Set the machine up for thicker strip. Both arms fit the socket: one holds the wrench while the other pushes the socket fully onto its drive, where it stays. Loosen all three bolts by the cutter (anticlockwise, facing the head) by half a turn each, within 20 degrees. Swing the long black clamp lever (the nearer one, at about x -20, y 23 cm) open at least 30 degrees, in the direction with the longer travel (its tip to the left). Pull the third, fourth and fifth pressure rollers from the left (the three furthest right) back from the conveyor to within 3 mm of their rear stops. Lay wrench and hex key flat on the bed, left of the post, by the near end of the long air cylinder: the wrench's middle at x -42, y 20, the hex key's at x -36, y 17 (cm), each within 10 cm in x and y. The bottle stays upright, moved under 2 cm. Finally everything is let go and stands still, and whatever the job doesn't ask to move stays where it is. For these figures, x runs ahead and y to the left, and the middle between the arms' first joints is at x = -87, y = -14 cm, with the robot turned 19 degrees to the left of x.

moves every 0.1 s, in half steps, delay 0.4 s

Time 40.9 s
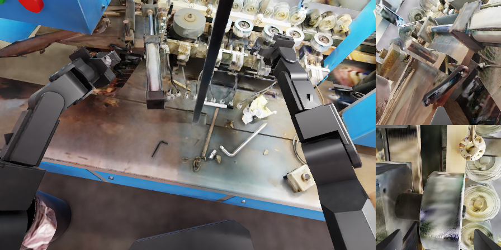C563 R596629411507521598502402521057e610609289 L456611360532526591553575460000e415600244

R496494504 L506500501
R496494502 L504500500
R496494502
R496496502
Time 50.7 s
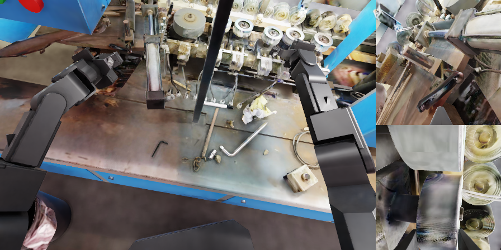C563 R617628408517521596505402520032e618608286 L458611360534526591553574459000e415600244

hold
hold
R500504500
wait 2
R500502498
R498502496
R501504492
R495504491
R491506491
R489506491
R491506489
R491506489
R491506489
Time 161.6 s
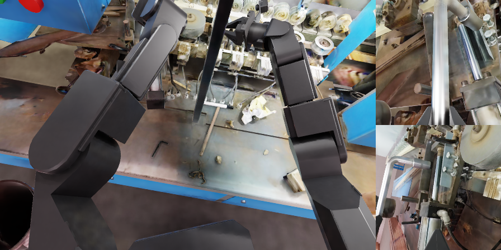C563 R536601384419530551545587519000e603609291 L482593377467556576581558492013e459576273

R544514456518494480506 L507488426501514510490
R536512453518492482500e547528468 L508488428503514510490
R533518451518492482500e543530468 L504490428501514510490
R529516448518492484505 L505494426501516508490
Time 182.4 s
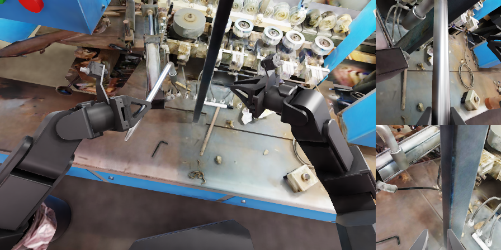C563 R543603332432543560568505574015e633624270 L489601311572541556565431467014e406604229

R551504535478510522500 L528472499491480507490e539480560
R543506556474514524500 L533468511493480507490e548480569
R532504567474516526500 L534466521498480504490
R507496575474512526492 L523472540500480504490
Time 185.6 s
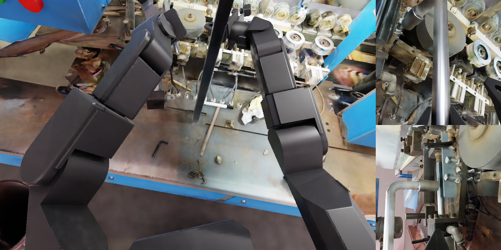C563 R525606392419529551534594501000e586605294 L500598373523554581580442516014e452585271

R492486499 L495506514
R496496500 L495504514
L495500510
L495496506
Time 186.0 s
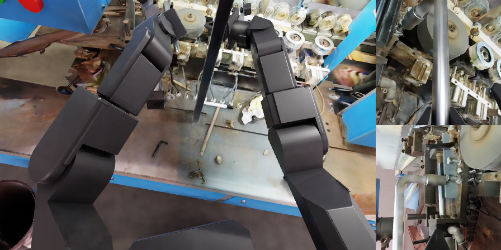C563 R525604392419529551534594501000e586604294 L500600376524555580579442517014e454585272

L496496502
L494496501
L496496502
L494496501
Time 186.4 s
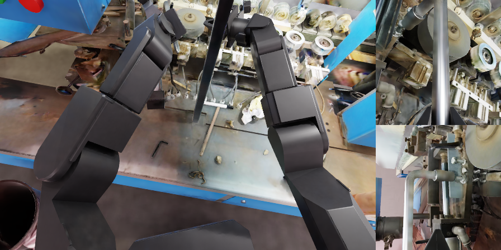C563 R524603392419528551534594502000e586604295 L500602378524555580579441517014e456585273

L496496502
L498496500
L498498500
hold
hold
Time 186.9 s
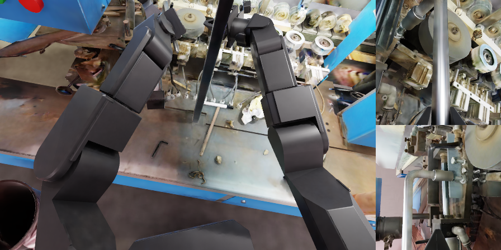C563 R524603392419529551534594501000e586604295 L499602379523555580580442517014e456585273

hold
L498502498
L499504494
L501506494
L505508492
L499514494
L496518496
L490514497
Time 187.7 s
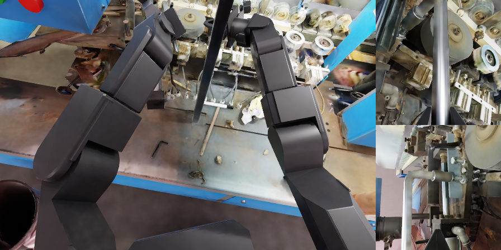C563 R524603392419529551534594501000e586604295 L499601378522555580580443518014e456585273

L488510497
L486508499
L486510499
L488510499
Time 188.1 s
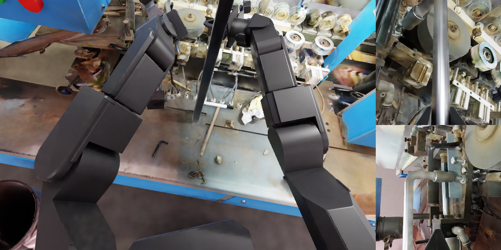C563 R524603392419529551534594501000e586604295 L501602378523555580580443517014e456585273

L490510497
L488510499
L490510497
L492508499
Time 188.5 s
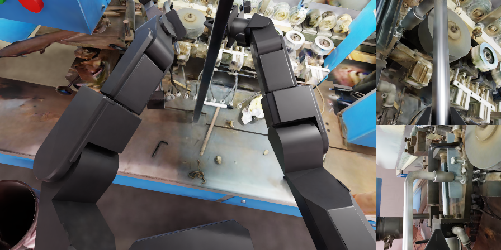C563 R524603392419529551534594501000e586604295 L500602378523555581580443517014e456586273

L496508498
L500504498
hold
hold
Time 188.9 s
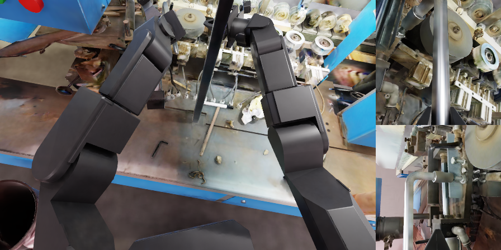C563 R524603392419529551534594501000e586604295 L499602378522555581580443517014e455586273

hold
L502504502500498498490
L506508503502494496490
L512508505501488494490
L518506506501486492490
L522502506499488490490
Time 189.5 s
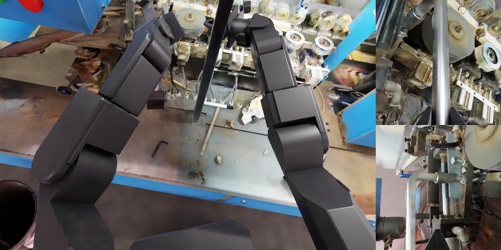C563 R524603392419529551534594501000e586604295 L499603378522555581580443517014e455587272

L522504506499488490490
L523502508499486490490
L525502508499484488490
L521502508497488488490
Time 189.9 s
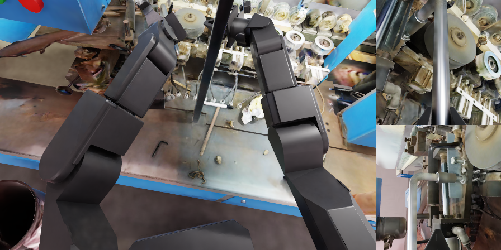C563 R524603392419529551534594501000e586604295 L499604378517552583577441522014e457589273

L521502508497488490490
L521500510497486490490
L525498510499486490490
L521498510497488490490
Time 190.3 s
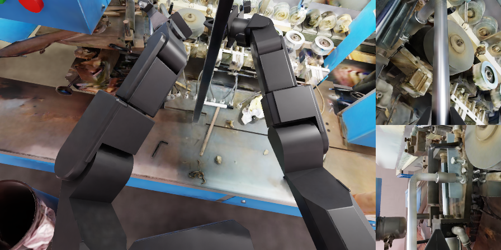C563 R524603392419529551534594501000e586604295 L501603379510551585572437529014e462590274

L521496510497488490490
L521494512497486488490
L521494512499486490490
L519494510499490492490
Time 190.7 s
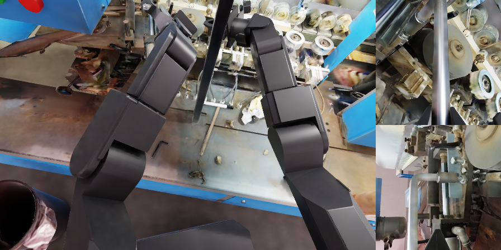C563 R524603392419529551534594501000e586604295 L503603381505551586565433536014e467590276

L517494508499492494490
L514494505499496494490
L512496503
L510496503
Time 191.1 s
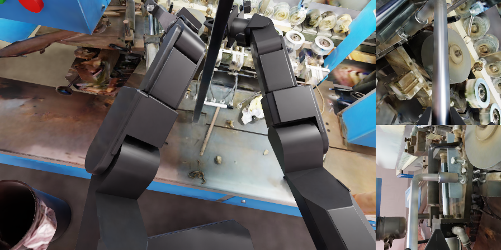C563 R524603392419529551534594501000e586604295 L505602382499551586558430542014e473589277

L510496501
L512496501
L510496501
L510496501e502488500
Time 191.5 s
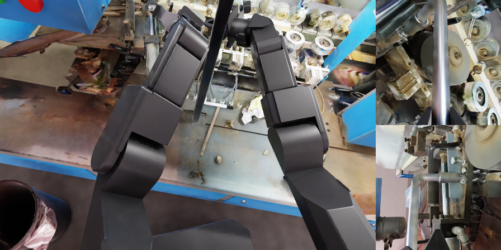C563 R524603392419529551534594501000e586604295 L506602383497552586555429545014e476588277

L508498501
L506496501
L506494501
L506494499
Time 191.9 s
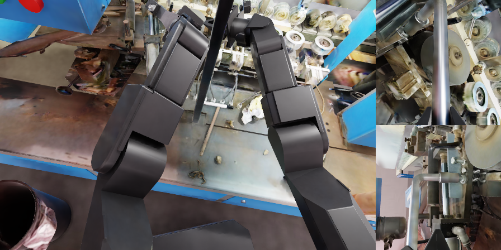C563 R524603392419529551534594501000e586604295 L506602383497552585554429545014e476587277

L502494498
L498492498502504500490
L494490497502506500490
L494488497502506500490
L496484498
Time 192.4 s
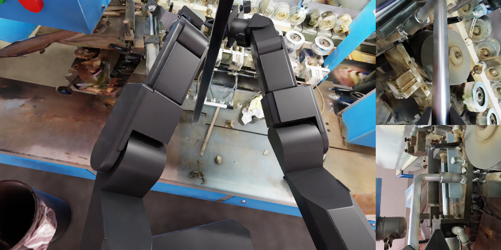C563 R524603392419529551534594501000e586604295 L506603383497553585554429546014e476587277

L498480498
L498478498
L496472500
L498470500
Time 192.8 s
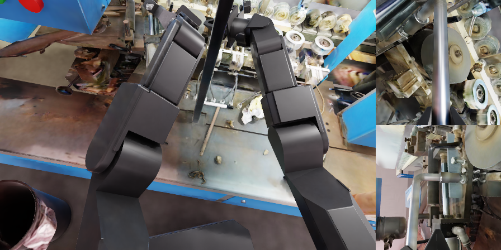C563 R524603392419529551534594501000e586604295 L505602383500553585555429544014e474586277

L498472500
L498474500e492474499
L496478500e492474499
L482480500502496504490
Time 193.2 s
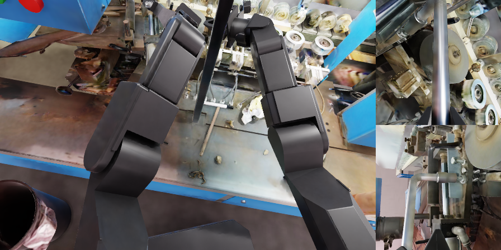C563 R524603392419529551534594501000e586604295 L505600383500553585555429544014e474585277

L472492501500494504490
L472502501500494504490
L474504502500494502490
L472504501500494502490
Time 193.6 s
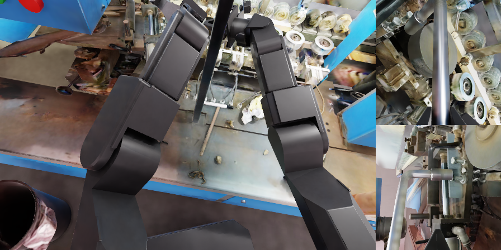C563 R524603392419529551534594501000e586604295 L508596382504552585555428541014e474582277

L474504502500494502490
L474504502498494502490
L480504500
L488502501
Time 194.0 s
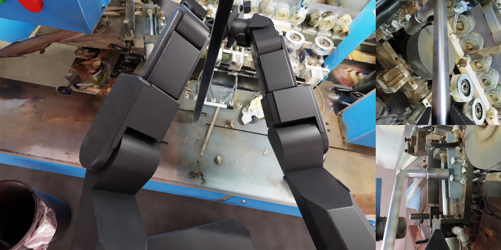C563 R524603392419529551534594501000e586604295 L508595382503552586556428541014e474581277

L492502501
L494502501
L494502501
L496500502
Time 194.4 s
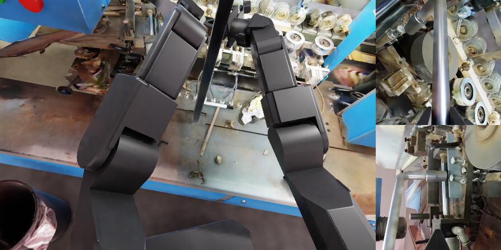C563 R524603392419529551534594501000e586604295 L506595382502552585555428543014e473581277

hold
hold
hold
hold
hold
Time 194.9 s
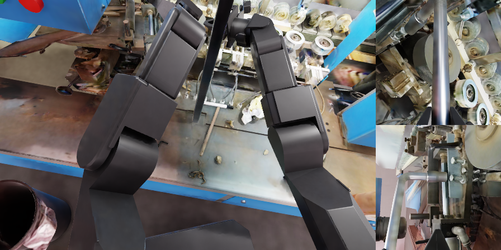C563 R524603392419529551534594501000e586604295 L505595383501553585555429543014e473581277

L492504499503512506490
L484508497505524510490
L468512495507528515490
L466520495505528514490
L478520494503530514490
L489516493503532512490
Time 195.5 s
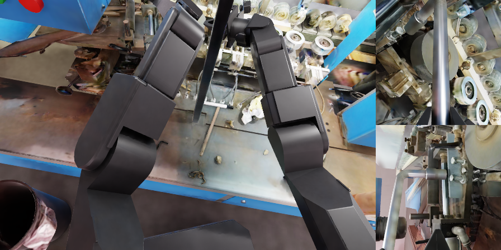C563 R524603392419529551534594501000e586604295 L505595383505551586559429539014e471581276

L488514495503530512490
L480518498503526512490
L476518504501522510490
L471520507497518508490
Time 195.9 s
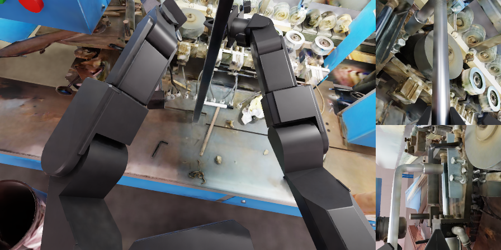C563 R524603392419529551534594501000e586604295 L498597383518550585572435523014e460582274

L467518511497514508490
L465510511499512508490
L467504509499508506490
L471504509500508504490
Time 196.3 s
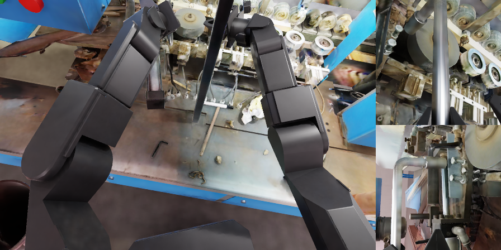C563 R524603392419529551534594501000e586604295 L497598382532550581581441504014e454581272

L475506508500510504490
L475508510498508504490
L483508509498504502490
L495504506
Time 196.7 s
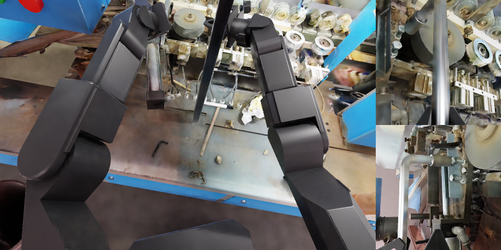C563 R524603392419529551534594501000e586604295 L494600384538552577584446495014e455579272

L514502501
L522498500
L522498500
L522498500
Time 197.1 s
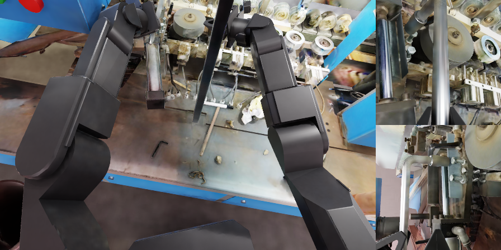C563 R524603392419529551534594501000e586604295 L487602385540553575585449491014e455577272

L518498500
L506498501
hold
hold
